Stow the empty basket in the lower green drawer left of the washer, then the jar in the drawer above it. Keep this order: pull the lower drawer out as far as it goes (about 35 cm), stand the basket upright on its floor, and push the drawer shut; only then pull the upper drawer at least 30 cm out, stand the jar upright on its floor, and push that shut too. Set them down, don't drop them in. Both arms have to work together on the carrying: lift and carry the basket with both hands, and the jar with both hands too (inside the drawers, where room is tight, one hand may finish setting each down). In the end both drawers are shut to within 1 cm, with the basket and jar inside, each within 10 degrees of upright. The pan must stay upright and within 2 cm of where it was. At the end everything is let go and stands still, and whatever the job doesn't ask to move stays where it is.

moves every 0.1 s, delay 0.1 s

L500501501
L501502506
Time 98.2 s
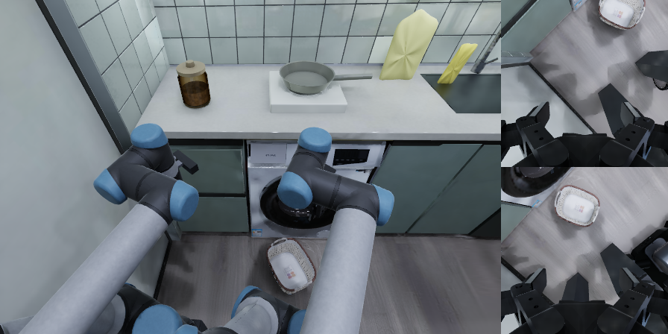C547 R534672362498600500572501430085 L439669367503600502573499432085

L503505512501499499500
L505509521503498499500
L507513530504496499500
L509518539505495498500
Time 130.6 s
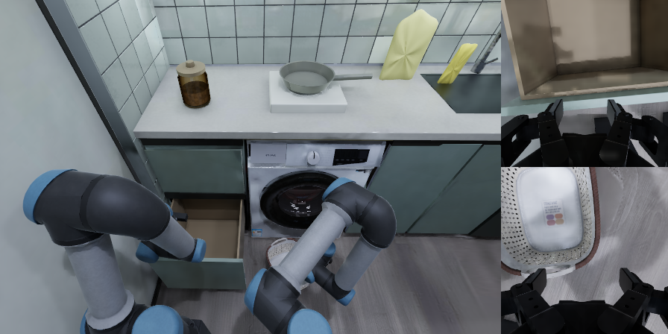C547 R577835378501600508595497530085 L417761375500600503599500484054

L558460494499516500500
L559460494499517500500
L561460494499517499500
L567456494499519499500
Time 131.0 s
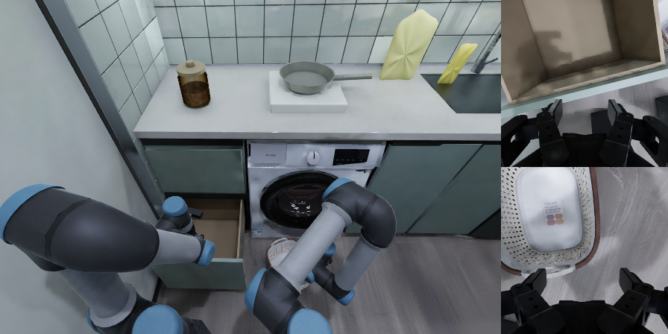C547 R577835378501600508595497530085 L433750373500600502595500469055

L573452494499520499500
L576449494499521499500
L559460495499516500500
L560459495499517500500
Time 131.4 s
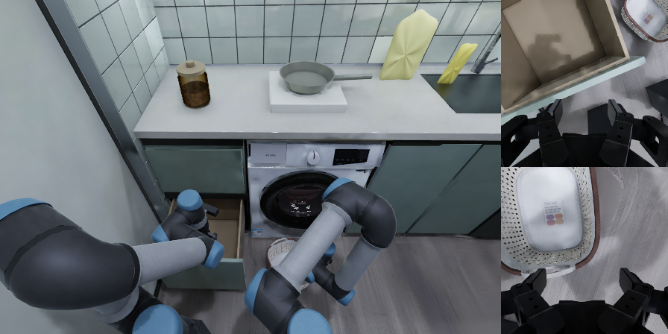C547 R577835378501600508595497530085 L449740371501600501589499455055

L562458495499517500500
L568454494499519499500
L574450494499520499500
L558460495499516499500
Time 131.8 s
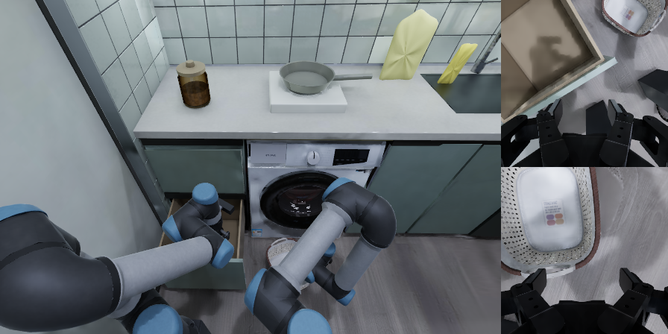C547 R577835378501600508595497530085 L463730369501600499582499442055

L542471497500511499500
L525483498500507499500
L514490499500504499500
L509494500
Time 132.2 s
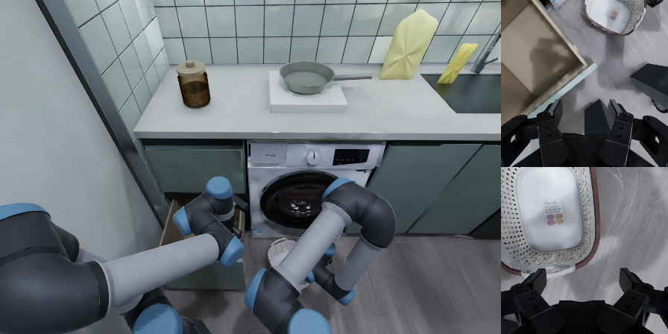C547 R577835378501600508595497530085 L473723367501600499575498434055

L506496501
L505497501
L503499501
hold
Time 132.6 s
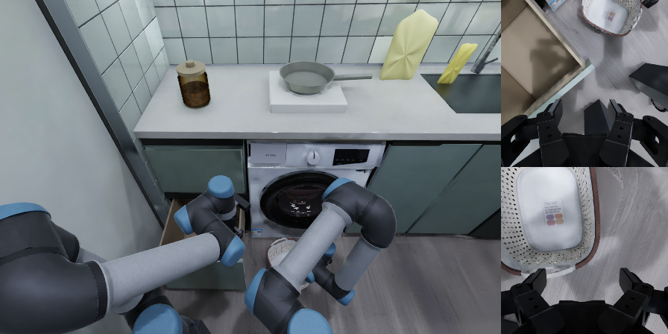C547 R577835378501600508595497530085 L475721367502600498574498433055

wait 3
L500501501
L502502503500502501500
L506504507500505501500
L511506512499509501500
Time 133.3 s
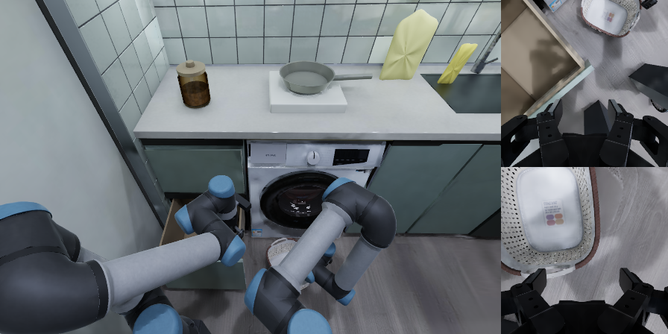C547 R577834378501600508595497530085 L476721367502600499574498432055

L517508517499514500500
L522511522499518500500
L527515527499522500500
L532520532498525500500
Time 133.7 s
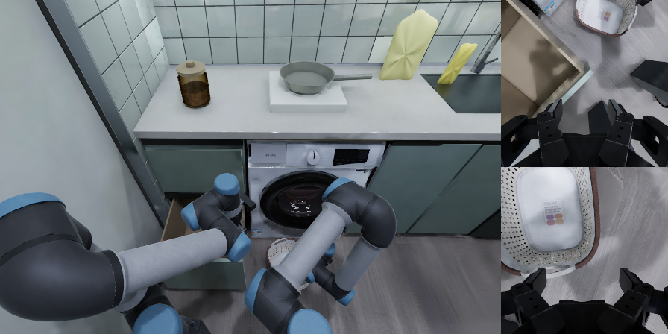C547 R577834378501600508595497530085 L479723371501600498566498425055

L536525536498528500500
L539531540498531500500
L541538542497534500500
L543545544497537499500
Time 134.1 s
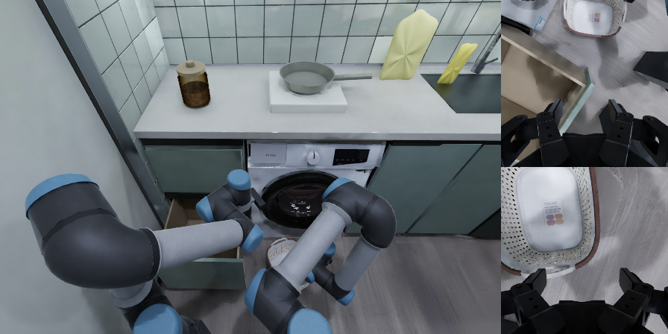C547 R577834378501600508595497530085 L488729379500600496547496412055

L544553545497539499500
L544561546497541499500
L544569546496542499500
L542577544496543498500
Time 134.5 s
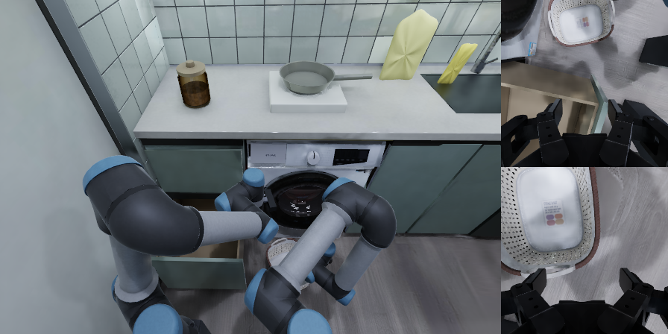C547 R577834378501600508595497530085 L499741389499600494517494402055

L540584542496544498500
L537590539495544497500
L534596536495544497500
L530600532495544497500
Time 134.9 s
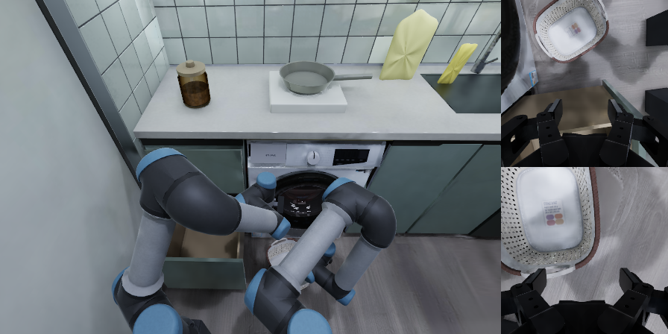C547 R577834378501600508595497530085 L510760398497600491480490402055

L526604528495543497500
L521606523495542496500
L516606518495541496500
L512606514495539496500
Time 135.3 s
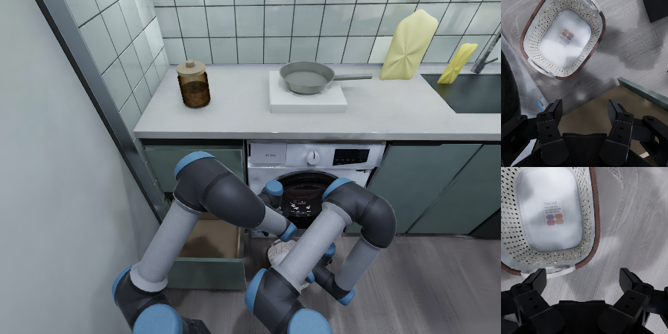C547 R577834378501600508595497530085 L517785405496599488446487417055

L507603509496538496500
L503599505496535496500
L500594502496533496500
L498587499496530496500
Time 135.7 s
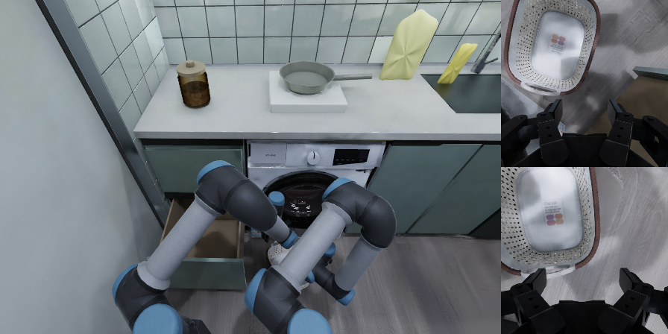C547 R577834378501600508595497530085 L520809408495599485422487438055

L496578497496527496500
L494569496497523497500
L494558496497519497500
L494546496498515498500
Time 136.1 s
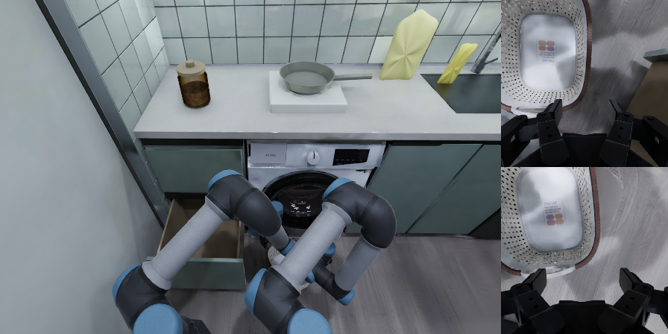C547 R577834378501600508595497530085 L520829407494598484410488459055

L495533497498511499500
L496521498499507499500
L497512499499504500500
L498507500
